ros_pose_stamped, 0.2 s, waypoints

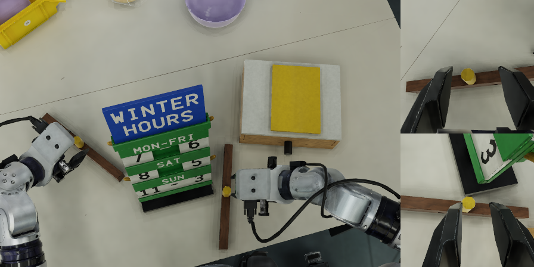R 236 -98 88, 29 66 -69, 95 -25 17, 26. L 390 171 83, 49 -59 -64, -84 -52 -17, 44. Camera 77 9 939, 30 -8 -95, -24 -97 0
right_pose: {position: {x: 0.2364, y: -0.0979, z: 0.0883}, orientation: {x: -0.707, y: -0.589, z: -0.350, w: 0.173}}
right_gripper: {position: 0.0259}
left_pose: {position: {x: 0.3898, y: 0.1707, z: 0.0826}, orientation: {x: 0.773, y: -0.473, z: 0.400, w: 0.136}}
left_gripper: {position: 0.0440}

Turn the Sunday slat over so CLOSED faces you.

right_pose: {position: {x: 0.2406, y: -0.0977, z: 0.1007}, orientation: {x: -0.650, y: -0.636, z: -0.399, w: 0.116}}
right_gripper: {position: 0.0185}
left_pose: {position: {x: 0.3819, y: 0.1624, z: 0.1042}, orientation: {x: 0.707, y: -0.524, z: 0.465, w: 0.091}}
left_gripper: {position: 0.0485}
